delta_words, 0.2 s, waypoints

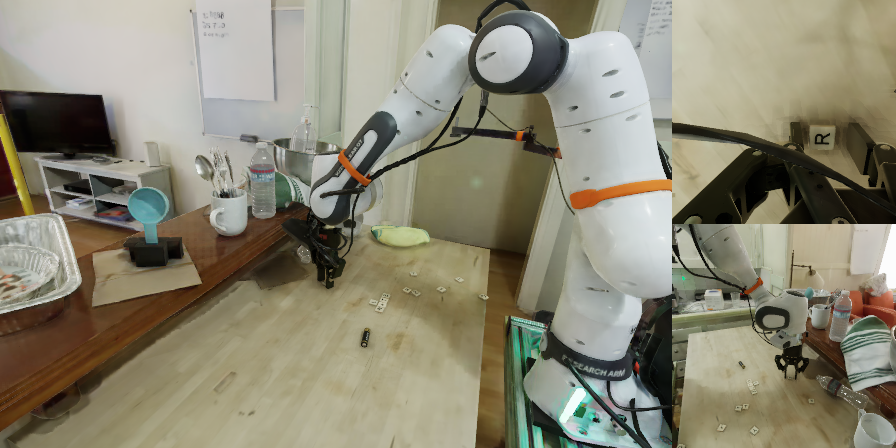R -7 511 826, 0 100 0, -57 0 82, 39. Camera 525, 2 39 92, 100 -4 0

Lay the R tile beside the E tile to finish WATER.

R tipaway 0 close 39
